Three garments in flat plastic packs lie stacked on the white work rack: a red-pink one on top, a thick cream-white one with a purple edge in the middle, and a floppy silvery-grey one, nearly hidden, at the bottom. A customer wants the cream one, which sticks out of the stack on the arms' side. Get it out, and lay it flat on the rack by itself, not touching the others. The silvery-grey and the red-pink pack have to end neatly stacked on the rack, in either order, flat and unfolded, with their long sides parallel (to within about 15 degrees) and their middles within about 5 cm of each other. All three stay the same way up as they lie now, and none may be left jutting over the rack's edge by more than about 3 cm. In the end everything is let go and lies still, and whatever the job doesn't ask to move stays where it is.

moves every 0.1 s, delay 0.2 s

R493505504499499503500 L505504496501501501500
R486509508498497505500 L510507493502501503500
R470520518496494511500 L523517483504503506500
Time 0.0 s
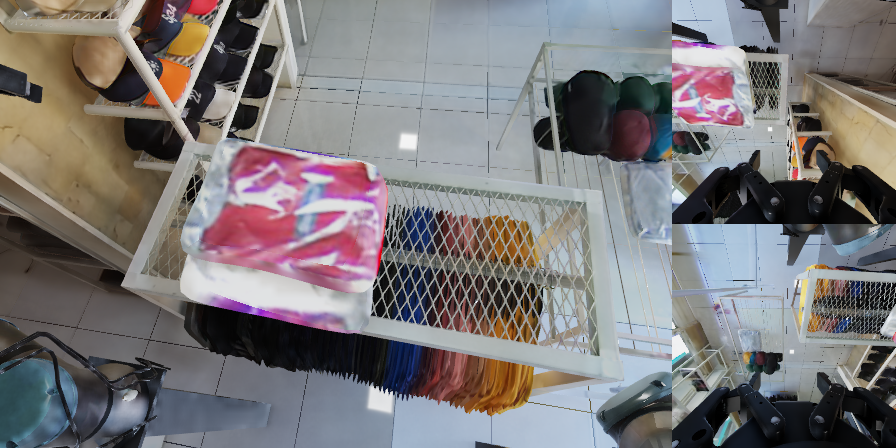C563 R646591304508588547401501516087 L379594350506588546401498516087

R457528525494492515500 L533525475505504509500
R442538535492489521500 L546534466508505512500
R430545541491486525500 L555541460509506514500
R422550546490485528494 L561545456511507515500
R417553548489484529494 L564547455512508516500
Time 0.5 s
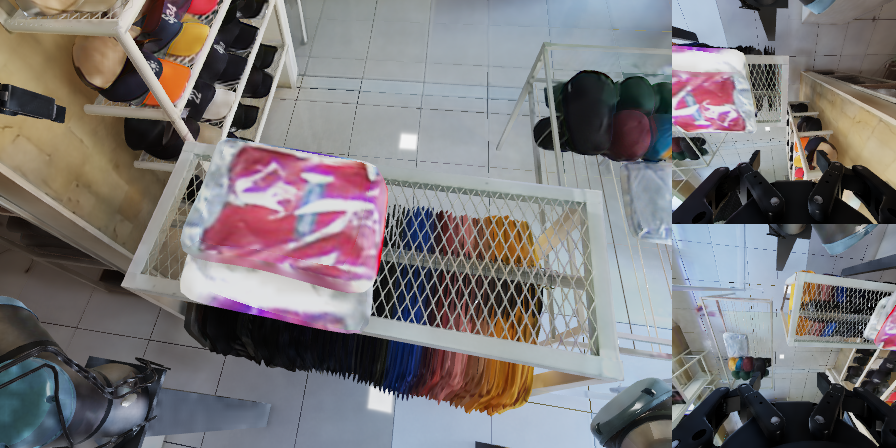C563 R635598310492590542401487509087 L389601343500587550402489519087

R414555549489483530492 L565548453514509517500
R413556549488483531490 L565548452515510518500
R412557549488483531495 L563550449516510520500
R412556549488483531500 L561551447517511521500
R412555550488483531500 L558553443518512523495
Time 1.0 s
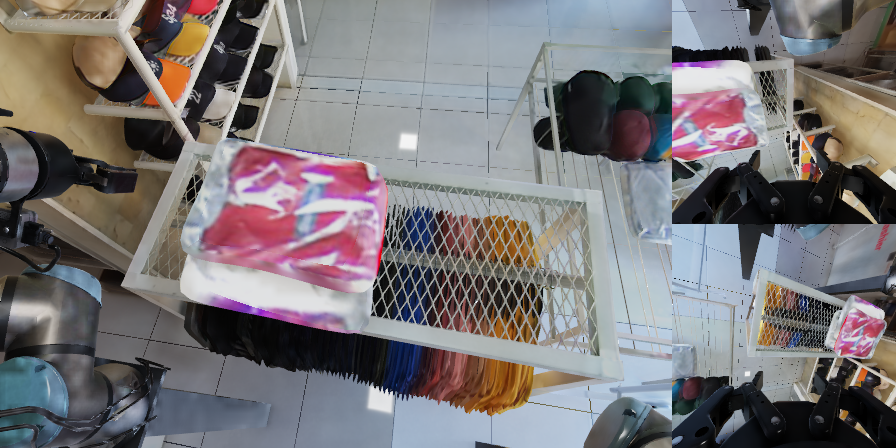C563 R610615325458587527410458495080 L408616328489580560408469525087

R412555550488483531500 L555555440519513525495
R413555550488483531500 L550557437520513528494
R413555550488483531500 L545558435521514529490
R414555550488483531494 L538558434522514531500
R414555550488483531494 L533558434522515532500
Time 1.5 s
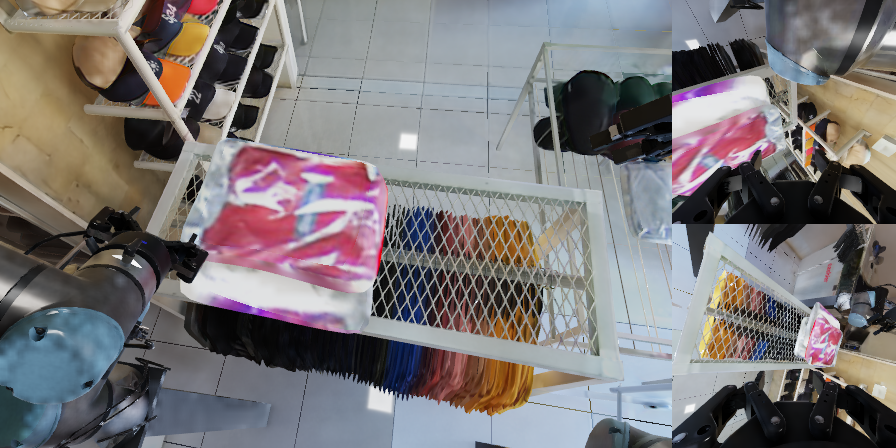C563 R583631340429570507430430488077 L426633311479563575423442528082

R414556550488484531492 L529558434522515532500
R414556550488484531490 L527558435522515532500
R414556550489484531500 L525559441522515532500
R414556550489484531500 L524560446522515532500
R414556540489484531500 L523563461522515532500
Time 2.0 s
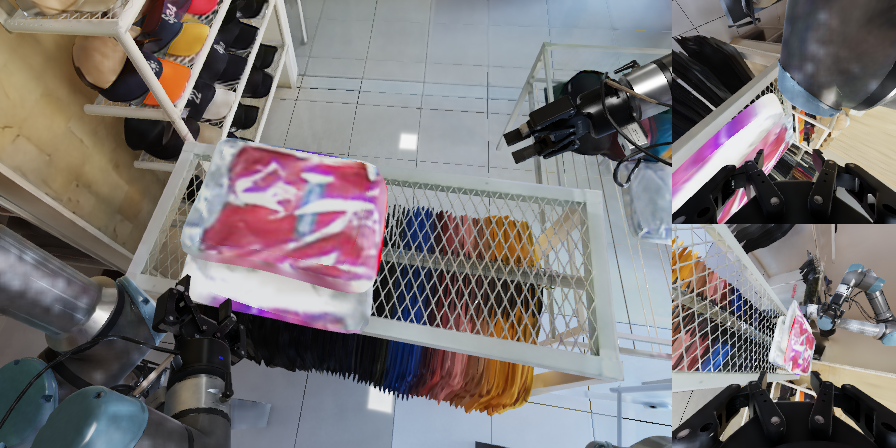C563 R557647355411543485458410488069 L437650291475537590452415521077

R414556530488484531500 L522565474522514532500
R419551511489485529500 L520562487520513529500
R424546497490486526500 L518558497518512527500
R438537489492489521500 L513547502514510521500
R451529486493491517500 L510537504511508517500
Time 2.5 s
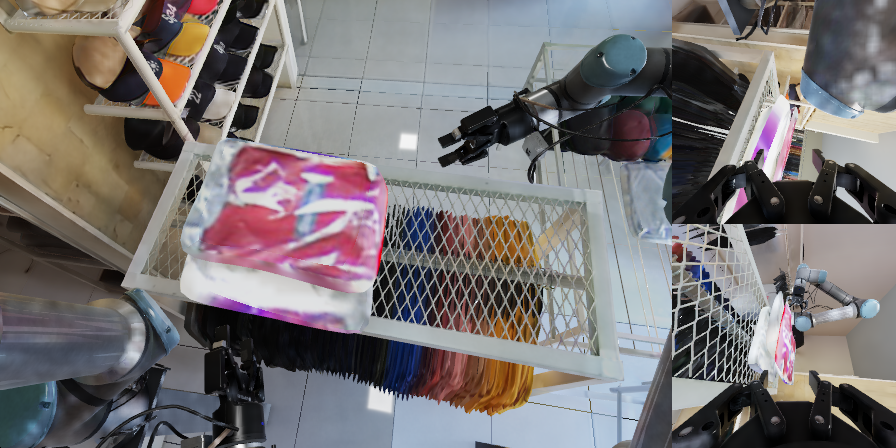C563 R532663364407511465491401495067 L444669281482508598485401506077

R468519489496494511500 L507524503507505511500
R480512493497497507500 L504515502504503506500
R490506496498498504500 L503508501502501503500
R495503498 L501504500
R497502499 L501502500
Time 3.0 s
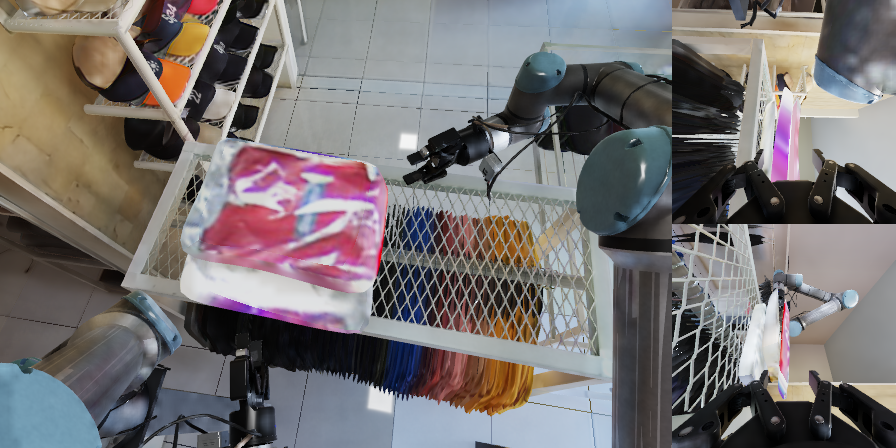C563 R521670361409496458504400500067 L446677282487498599498400497077

hold
hold
hold
hold
hold
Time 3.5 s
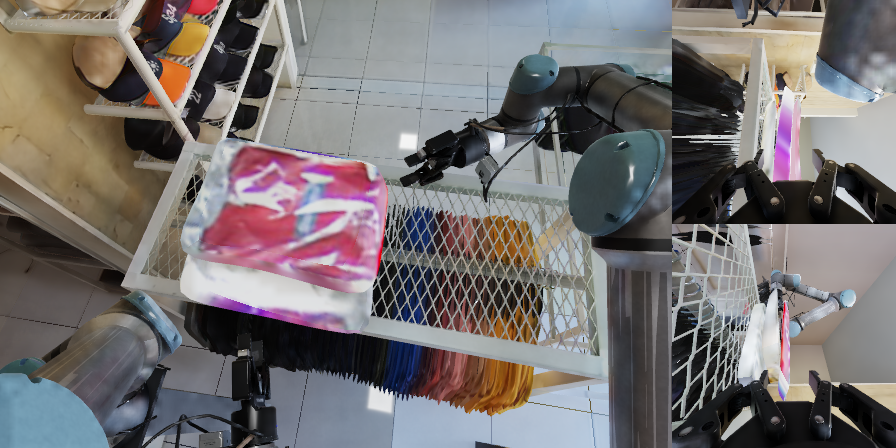C563 R520670360410494458506400501067 L446678282487497599499400497077

hold
L501500503500503500500
L502500507500505500500
R494500497 L505501515500511501500
R488500495 L508501522500517501500
R474500488501501499500 L512501531501524501500
R462499483 L515502538501529501500
R453499479 L515502539501530501500
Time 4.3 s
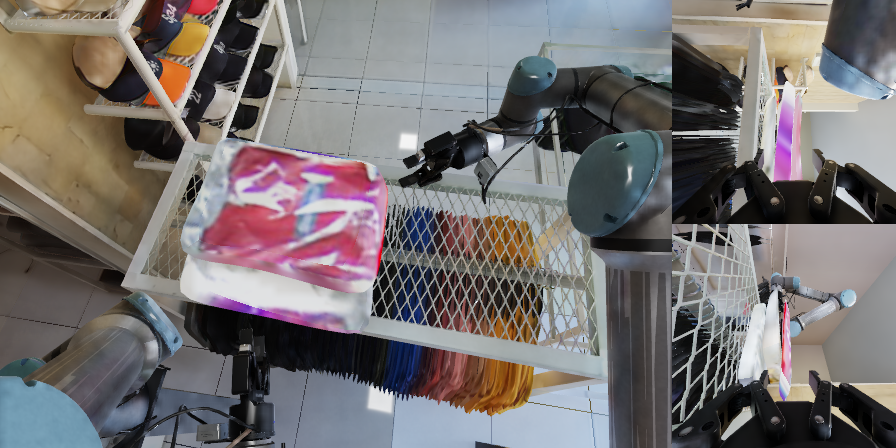C563 R519671359410494458506400501067 L447678285495497600499400497077

R447499477 L515501539500529501500
R452499479 L512501532500524501500
R458499481 L510500525500520501500
R471499487500500500460 L506500517500513501460
R481498492500500500460 L504499510500508500460
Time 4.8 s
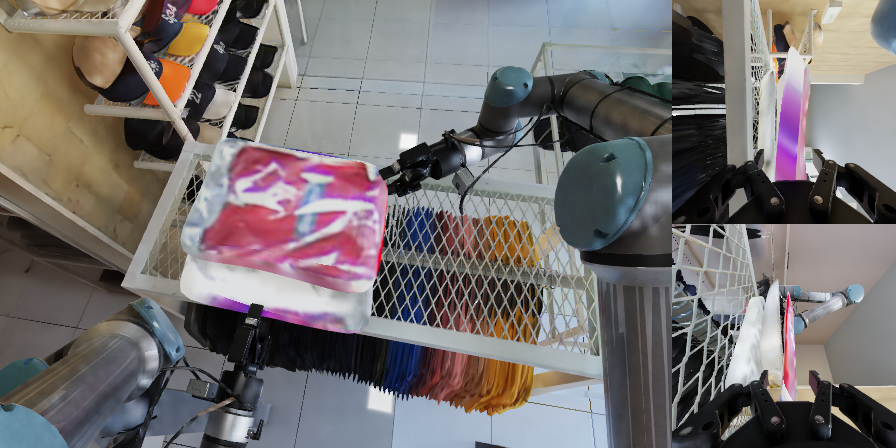C563 R506671353409495458505400501067 L452679296524496597499400496077

R489498495500500500460 L502499506500504500460
R494498498 L501499504
R496498499501500500460 L500499502500501500460
R498498499501500500465 L500500502500501500460
R499498500501500500473 L500500502500500500460
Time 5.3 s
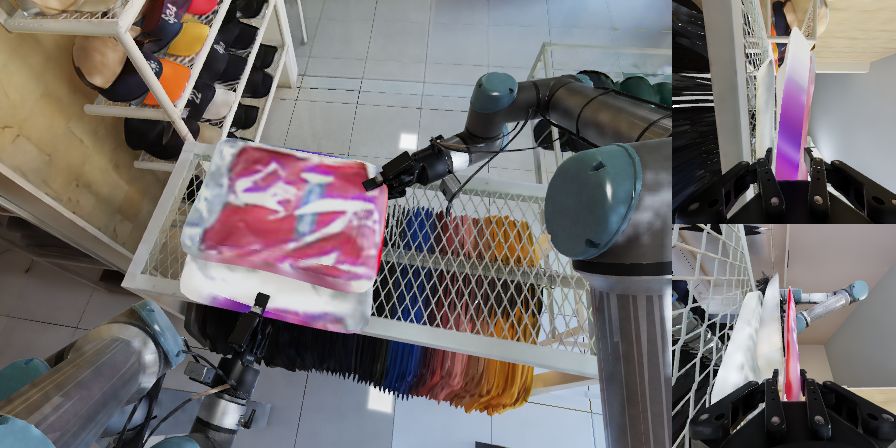C563 R500672351409496458505400501031 L453679300532497595499400497046

R499498500500500500473 L500500501500500500462
R500499500500500500477 L500500500500500500466
R500499500500500500478 L500500500500500500468
R500500500500500500478 L500500500500500500468
R500492500 L500500500500500500468
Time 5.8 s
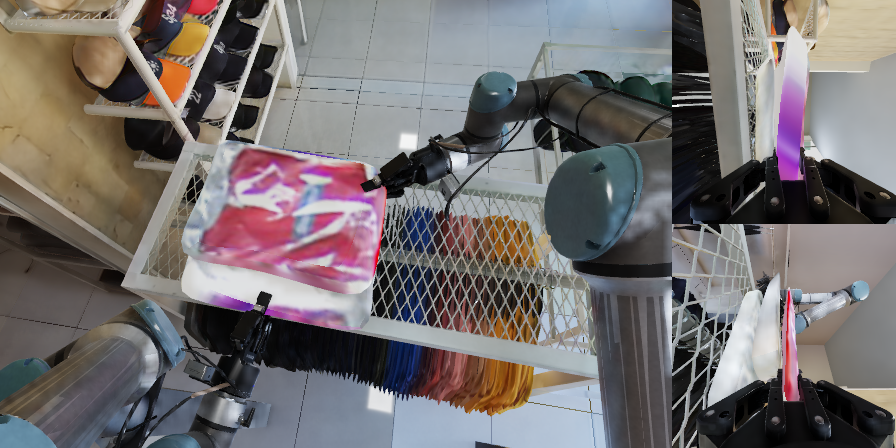C563 R499671351409496458505400500022 L453679300533497594499400497032

R500485500500500501490
R500471500499500502490 L502494498
R500458500499500504490 L505487496
R500456500499500504490 L518484489
R500458500500500504490 L532482483
R500469500 L551487475
R501480500 L567491469500499500490
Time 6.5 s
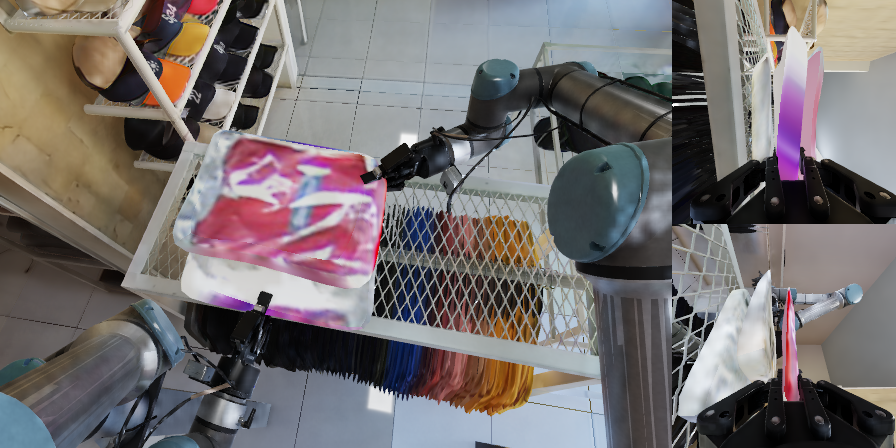C563 R499662351409493458507400501022 L454677299533497594499400497032

R501489500 L579495465
R501495500 L587498464
R500498500 L592500465500498500490
L595501467
L597502470
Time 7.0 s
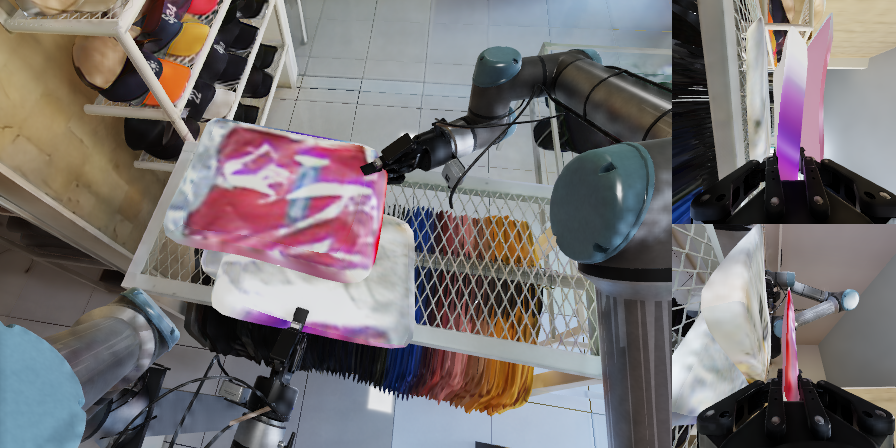C563 R499656351409492459509400501022 L477674289532497595499400497031

L599502472500498500490
L599503474
L600503475501498500490
L599504477
L598505478500498500490
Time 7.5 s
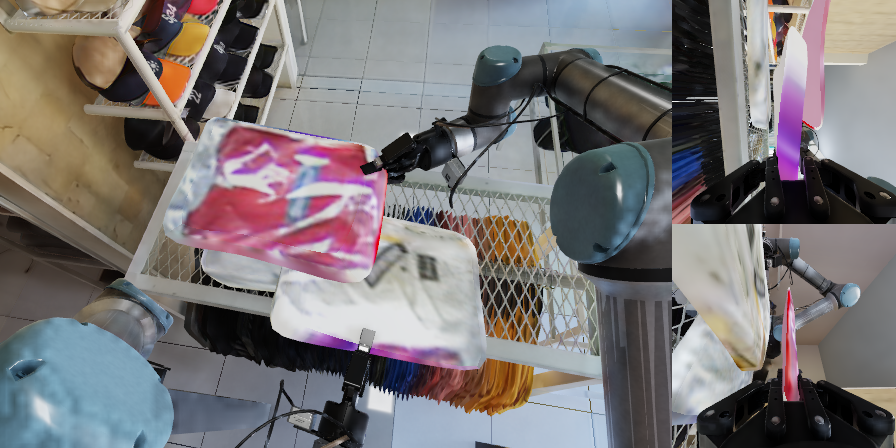C563 R499656351409492458509400501022 L506675280530497595499400497031

L597507479
L596508480
R500508500500500498490 L591512482
R499516500500499497490 L586515484
R497533499500498493490 L574521486
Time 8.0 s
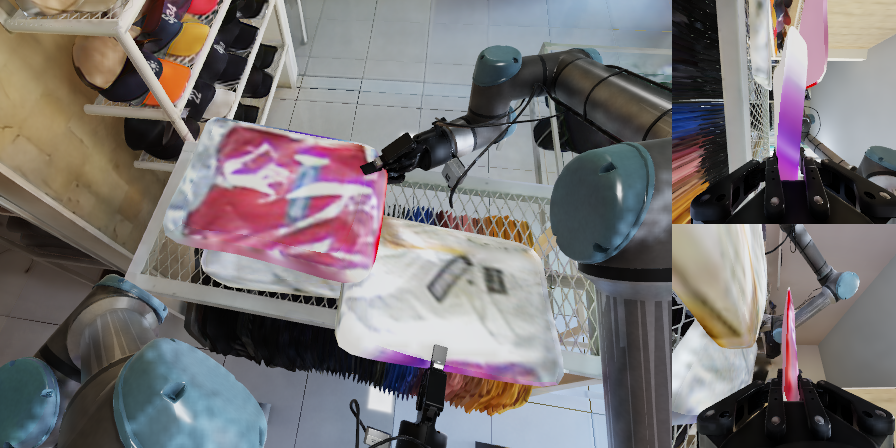C563 R499656351409492458509400500022 L533676274529497596499400497031

R496545499500497491490 L565525487
R495553498501497488490 L549528490
R495557498501497487490 L537529492
R496550499501498487490 L525528495
R497541499501499488490 L516526496
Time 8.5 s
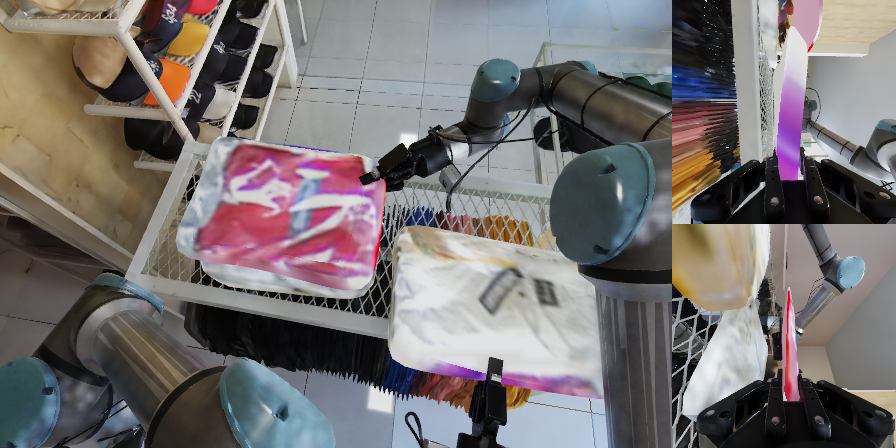C563 R499666350410498456502400500022 L554682270529497596499400497031

R499527500501500491490 L509519498
R499516500501500494490 L505512499
R500508500501500497490 L503507499
R500503500 L502504500
L501503500
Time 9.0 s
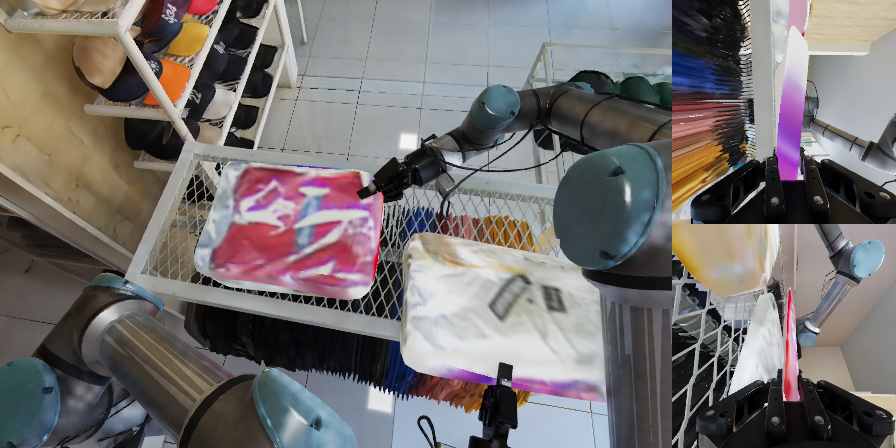C563 R498678350411509455490400499022 L559689269529497596500400497031

L501502500
hold
hold
hold
hold
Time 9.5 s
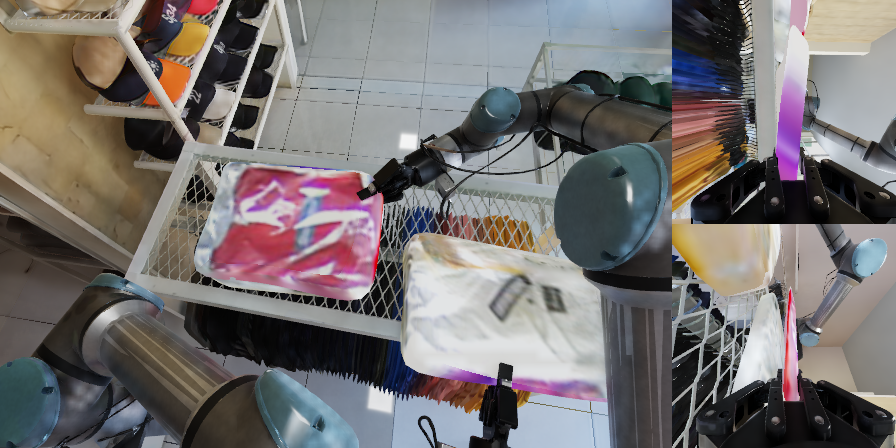C563 R498679350411510455490401499022 L559689269529497596499400497031

hold
hold
hold
hold
hold
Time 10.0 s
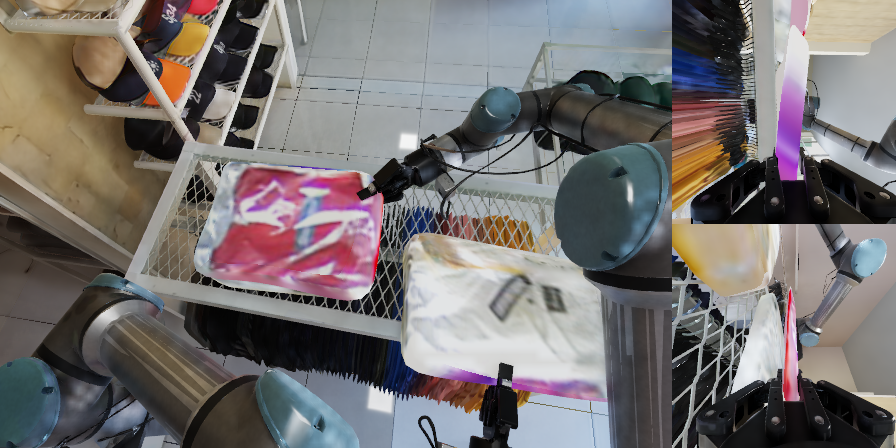C563 R498679350411509455490401499022 L560690269529497596499400497031

hold
hold
hold
hold
hold
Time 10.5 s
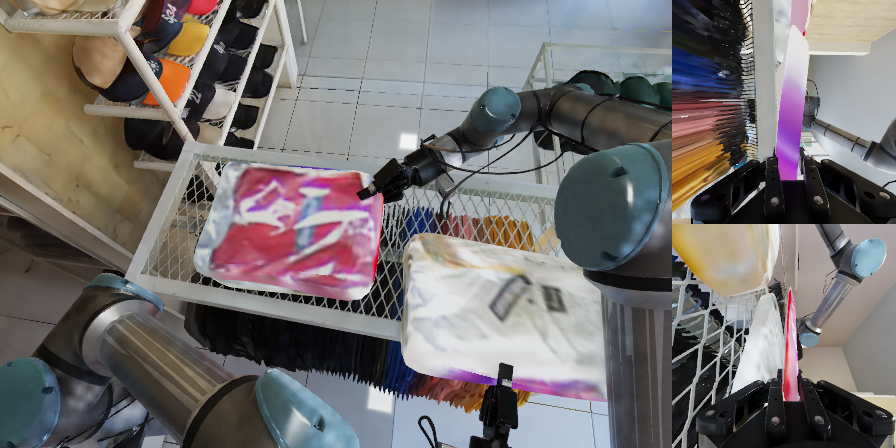C563 R498679350411509455490401499022 L560690269529497596499400497031

hold
hold
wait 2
R499501499501500498517 L500501500501500500522
R499501499502500496517 L500503500501500500522
R498500498505500491524 L501503496501500500522
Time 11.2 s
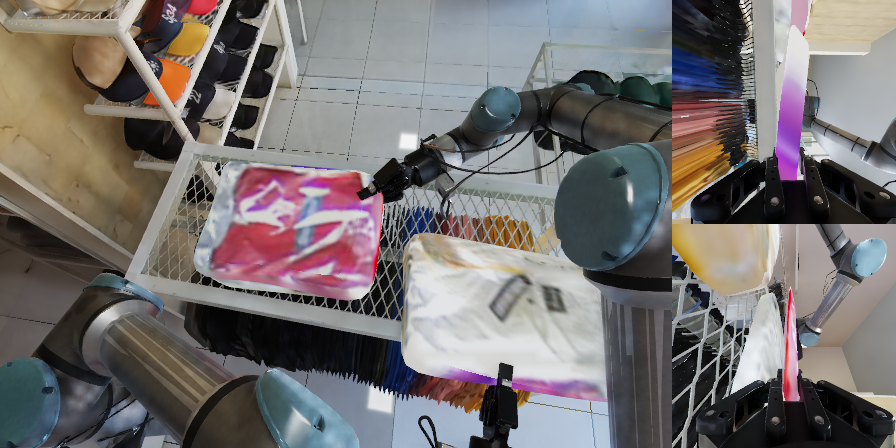C563 R498679350411510455490401499022 L560690269529497596499400497031

R497500497507500486524 L501504492500500500522
R495500496511499480527 L503503477500500500521
R494500496514499475517 L503500462500500500506
R500500499515499475517 L504499458
R506500503514500476516 L504498458
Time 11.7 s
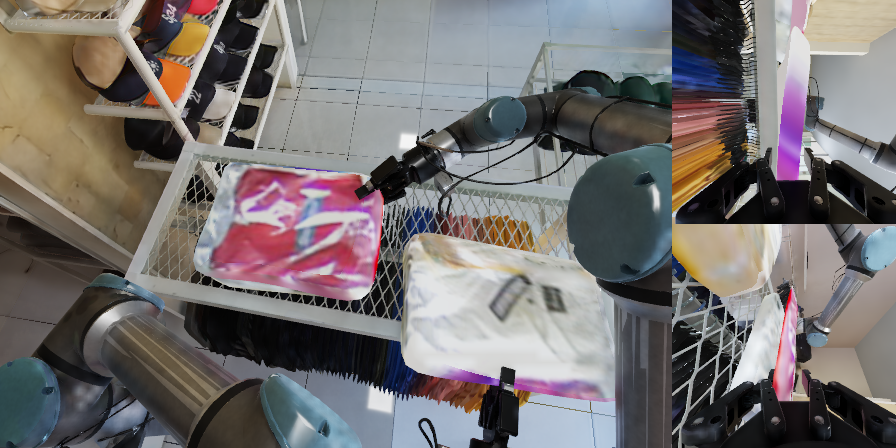C563 R497679350413522456479402493046 L560690267529496596499400496053

R518500509511500482507 L502499469
R528501514507501488506 L501499479
R537504518504500494500 L501499488500500500460
R544506522502500497500 L500500493500500500460
R550498524501500499509 L500500496500500500460
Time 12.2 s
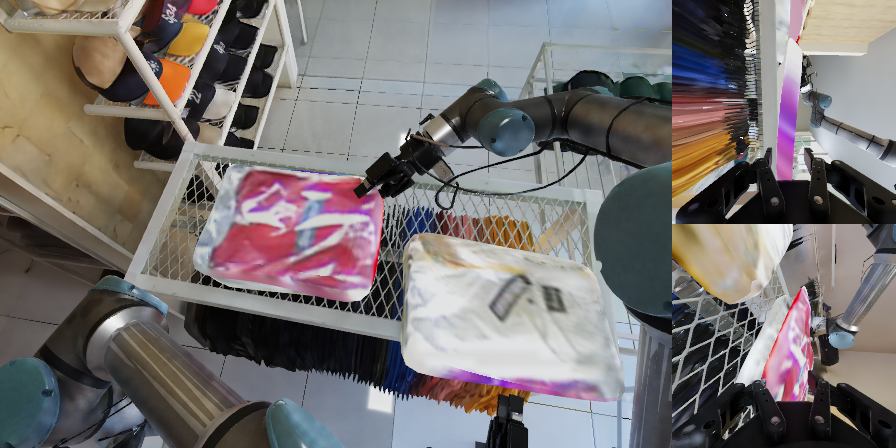C563 R500679351421545460459411480063 L561690256529496596499400496053

R554489526500500499509 L500500498
R554478525499500500520 L500500499500500501460
R552467525499500500520 L500500500500500501471
R544467520500500500516 L500500500500500500485
R536468517500500500515 L500500500500500500486
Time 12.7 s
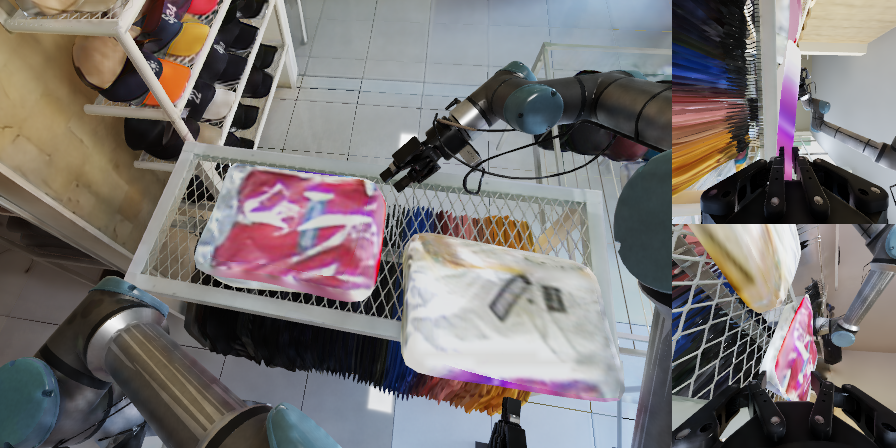C563 R515676359421547460457412480072 L561690255529496596500400496013

R524477511500500500505 L499500501500500500492
R515485507500500500505 L499499501
R509492503 L499499501
R505496501 L500499500
R503498501
